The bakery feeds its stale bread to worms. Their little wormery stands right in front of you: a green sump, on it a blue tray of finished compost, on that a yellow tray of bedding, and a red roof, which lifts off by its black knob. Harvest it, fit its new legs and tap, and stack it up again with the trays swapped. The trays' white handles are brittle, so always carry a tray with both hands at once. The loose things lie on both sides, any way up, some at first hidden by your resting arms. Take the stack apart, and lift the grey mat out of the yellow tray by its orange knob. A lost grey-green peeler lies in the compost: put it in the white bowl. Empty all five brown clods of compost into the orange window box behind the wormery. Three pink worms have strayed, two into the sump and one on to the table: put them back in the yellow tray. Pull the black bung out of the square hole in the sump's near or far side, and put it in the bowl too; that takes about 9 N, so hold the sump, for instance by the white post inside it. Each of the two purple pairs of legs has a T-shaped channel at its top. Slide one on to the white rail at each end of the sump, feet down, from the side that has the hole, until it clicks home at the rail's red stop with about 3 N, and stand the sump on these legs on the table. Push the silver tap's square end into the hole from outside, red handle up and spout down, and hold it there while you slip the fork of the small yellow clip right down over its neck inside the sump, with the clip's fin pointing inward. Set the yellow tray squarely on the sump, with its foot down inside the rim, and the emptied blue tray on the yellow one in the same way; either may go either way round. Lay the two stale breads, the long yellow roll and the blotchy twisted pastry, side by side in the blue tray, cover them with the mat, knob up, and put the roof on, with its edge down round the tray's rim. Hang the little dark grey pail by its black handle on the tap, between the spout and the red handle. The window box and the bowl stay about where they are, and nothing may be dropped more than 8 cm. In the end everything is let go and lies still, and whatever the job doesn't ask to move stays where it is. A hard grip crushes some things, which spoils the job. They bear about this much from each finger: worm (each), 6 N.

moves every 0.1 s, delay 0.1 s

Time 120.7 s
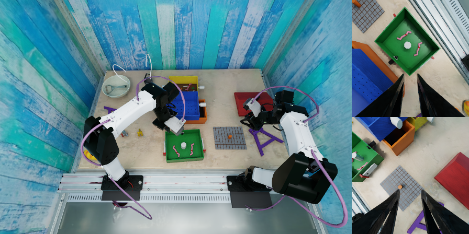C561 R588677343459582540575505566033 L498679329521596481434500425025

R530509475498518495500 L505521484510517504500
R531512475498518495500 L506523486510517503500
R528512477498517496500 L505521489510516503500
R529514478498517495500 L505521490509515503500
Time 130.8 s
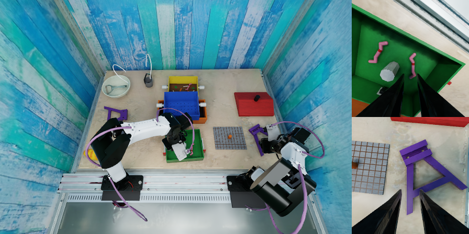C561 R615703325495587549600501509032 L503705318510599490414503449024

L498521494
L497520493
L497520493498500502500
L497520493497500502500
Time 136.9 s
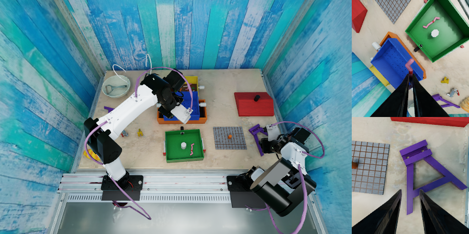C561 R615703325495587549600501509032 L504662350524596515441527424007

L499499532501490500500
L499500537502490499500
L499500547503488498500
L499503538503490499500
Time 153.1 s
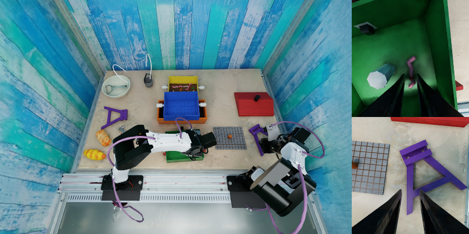C561 R615702325495587549600501509032 L523710318505596526599499483023

L501502501
hold
hold
hold
L501500501501500499485
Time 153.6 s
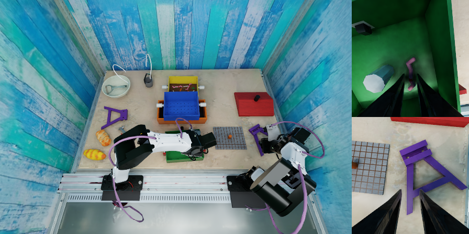C561 R615702325495587549600501509032 L523711318505596526598499483023

L501500501501500499485
L501500500500500499492
hold
hold
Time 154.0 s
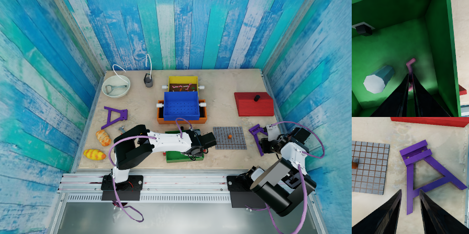C561 R615702325495587549600501509032 L523711318505596526598499483008

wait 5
L501497500
L501494500
L500484500
L500474499
L501465500
L501455500
L501458500
L499465500
L496475499
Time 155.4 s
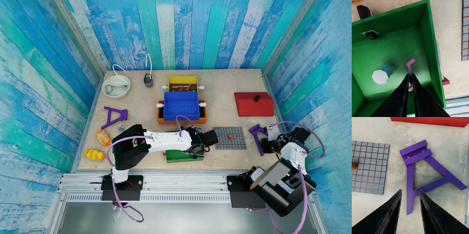C561 R615702325495587549600501509032 L525705318507596526598498483008

L496480499
L498480500
L499480500
L499482500
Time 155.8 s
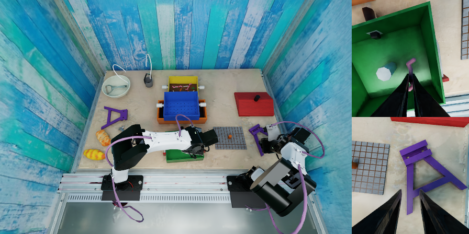C561 R615702325495587549600501509032 L524703318506596526598499483008

L499487500
L498494500
hold
L499502500
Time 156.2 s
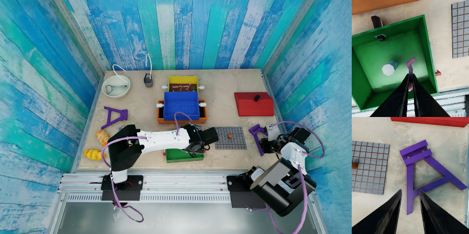C561 R615702325495587549600501509032 L524699318507596526598498483008

hold
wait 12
L500489509501500499500
L500477517502500497500
L500459528504500494500
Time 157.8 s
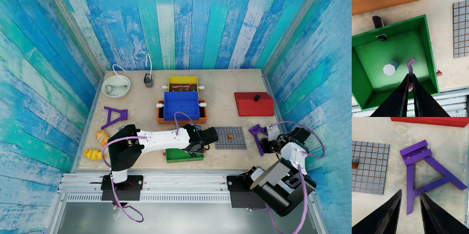C561 R615702325495587549600501509032 L524698320507596527599497483008

L498446534506501492500
L495437538507502492500
L494434540508503491500
L493447539506503493500
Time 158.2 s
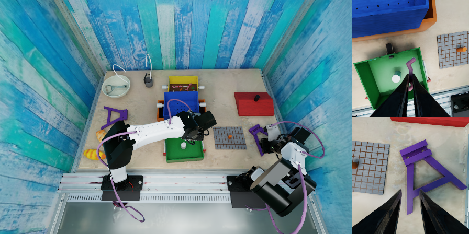C561 R615702325495587549600501509032 L525682334516593534598488485008

L491462536505503495500
L491472533504504496500
L495481520502504498500
L497485522502505497500
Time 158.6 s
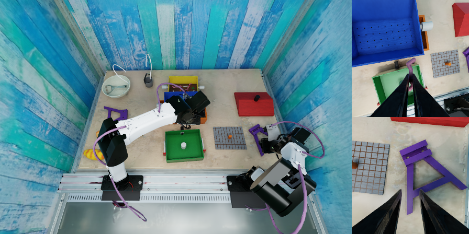C561 R615702325495587549600501509032 L521673347520590539598485485008

L498488527502505496500
L497491537503504495500
L500494530503503496500
L505497532503504495500
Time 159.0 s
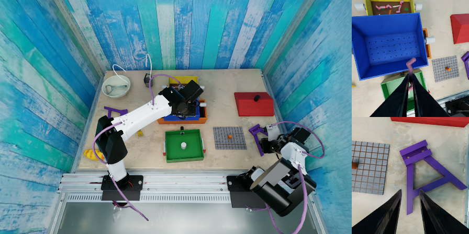C561 R615702325495587549600501509032 L517669355522589541597484484008

L509499535504505494500
L509497544505504492500
L508497537505503493500
L509495538505504493500
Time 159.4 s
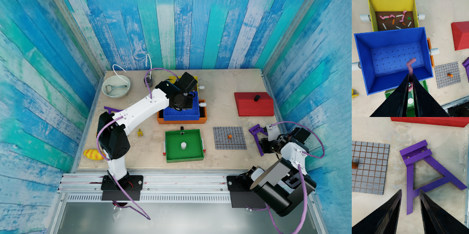C561 R615702325495587549600501509032 L514670367523587543597482484008

L510495539505505492500
L509495547506504492500
L507498538505503493500
L508497537505504493500
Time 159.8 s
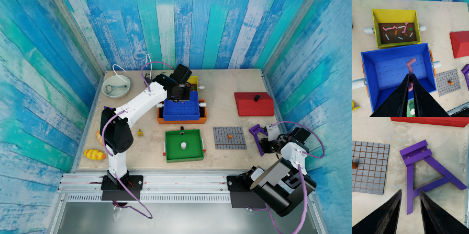C561 R615702325495587549600501509032 L512669378526585545596479483008

L509496538505505493500
L508494547506505492500
L507497538505504493500
L507499538504504494500
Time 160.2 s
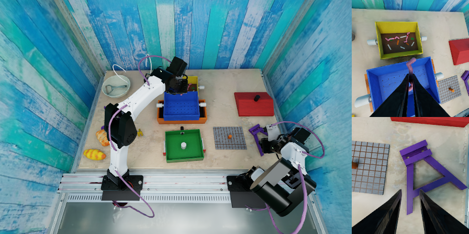C561 R615702325495587549600501509032 L510668390529583547596477482008

L508499539504504493500
L507499546505504493500
L503504532502504495500
L503511531501504496500
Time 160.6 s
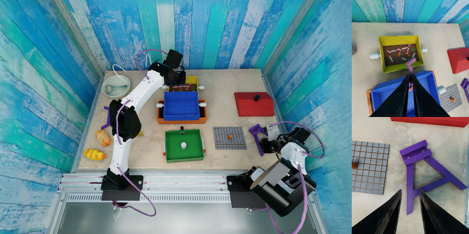C561 R615702325495587549600501509032 L509667403533579551594473480008

L505515531501505495500
L506518537501505495500
L506532530500504495500
L509542520499504495500
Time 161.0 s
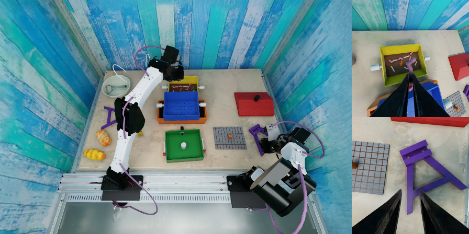C561 R615702325495587549600501509032 L508670412536577553593471479008

L513546511500504495500
L519546511502504493500
L520542511504504493500
L519527511505503493500
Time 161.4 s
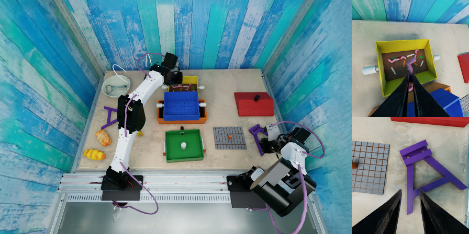C561 R615702325495587549600501509032 L508686413537580548593470479008

L519522513505503493500
L519521513505502494500
L517521510503502495500
L516526507501502496500
